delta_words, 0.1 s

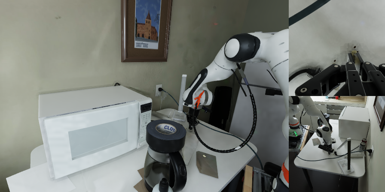R 366 523 928, -4 100 1, 26 2 -97, 10. Camera 551, 1 30 95, 100 -4 0

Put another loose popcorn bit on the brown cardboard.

R right 7 up 40 near 11 tipnear 1 close 10
